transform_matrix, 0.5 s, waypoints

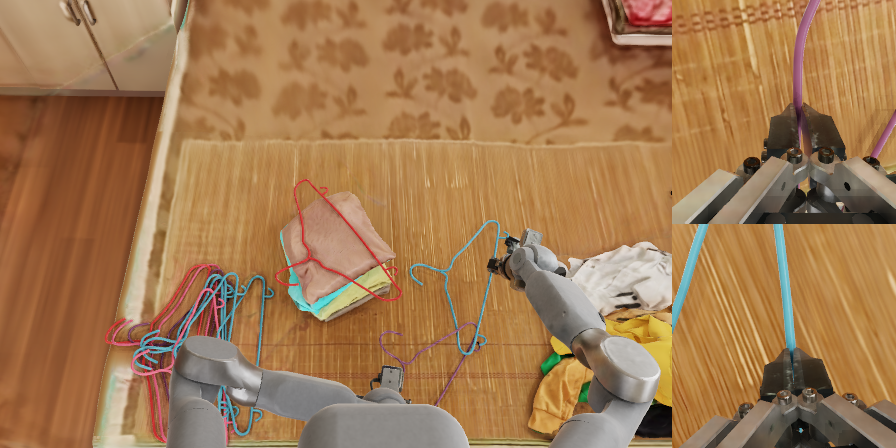R 628 -386 43, 36 4 -93, -27 -95 -14, 5. L 270 -109 53, 25 -18 -95, -17 -98 14, 5. Camera 16 48 1469, 46 0 -89, 2 -100 1
right matrix: 0.896 -0.266 0.356 0.628 -0.298 -0.954 0.038 -0.386 0.329 -0.140 -0.934 0.043; gripper: 0.005
left matrix: 0.953 -0.169 0.251 0.270 -0.127 -0.976 -0.177 -0.109 0.275 0.137 -0.952 0.053; gripper: 0.005

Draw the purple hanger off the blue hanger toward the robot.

right matrix: 0.896 -0.271 0.351 0.640 -0.310 -0.949 0.060 -0.396 0.317 -0.162 -0.934 0.023; gripper: 0.000
left matrix: 0.963 -0.160 0.216 0.278 -0.125 -0.978 -0.166 -0.115 0.238 0.133 -0.962 0.046; gripper: 0.000
